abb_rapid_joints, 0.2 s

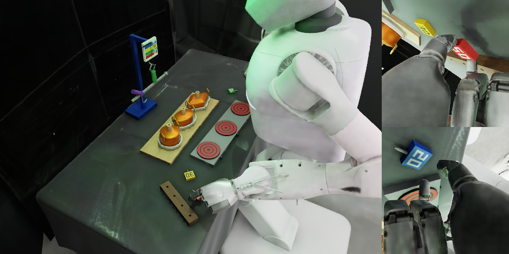R joints 134 -66 -99 114 -113 -34 16, 196 -257 43, -21 22 -95, -73 -68 1, 25, tips -44 -79 198, -41 -111 197, -24 -79 95, -4 -82 90, 15 -87 80. L joints -53 -11 107 125 -124 -14 -21, 213 354 27, 52 -21 -83, 38 93 0, 30, tips -46 78 196, -46 119 197, -25 78 98, -4 80 93, 15 85 83. Camera -16 879 870, 32 -66 -68, -90 -43 -2
T_ROB_R: MoveAbsJ [133.5,-66.3,-99.1,114.3,-112.7,-34.2,16.4], vmax, fine, tool0;
T_ROB_R: g_MoveTo 25.2;
T_ROB_R: Set_thumb [-44.0,-78.7,197.6];
T_ROB_R: Set_index [-41.2,-111.4,196.5];
T_ROB_R: Set_middle [-23.8,-79.3,95.3];
T_ROB_R: Set_ring [-4.0,-81.5,90.3];
T_ROB_R: Set_little [15.0,-87.0,80.5];
T_ROB_L: MoveAbsJ [-53.4,-10.8,106.8,125.4,-124.0,-14.0,-20.6], vmax, fine, tool0;
T_ROB_L: g_MoveTo 30.4;
T_ROB_L: Set_thumb [-46.0,77.7,195.8];
T_ROB_L: Set_index [-45.8,119.4,196.8];
T_ROB_L: Set_middle [-25.3,78.3,97.7];
T_ROB_L: Set_ring [-4.0,79.8,93.2];
T_ROB_L: Set_little [14.8,84.7,82.9];

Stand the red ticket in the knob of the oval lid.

T_ROB_R: g_MoveTo 28.0;
T_ROB_R: Set_thumb [-43.7,-79.4,197.4];
T_ROB_R: Set_index [-40.9,-110.5,196.2];
T_ROB_R: Set_ring [-4.0,-81.5,90.4];
T_ROB_L: MoveAbsJ [-52.9,-11.7,108.1,129.4,-123.4,-10.8,-24.3], vmax, fine, tool0;
T_ROB_L: g_MoveTo 0.0;
T_ROB_L: Set_middle [-25.2,78.2,97.8];
T_ROB_L: Set_ring [-4.1,80.0,93.1];
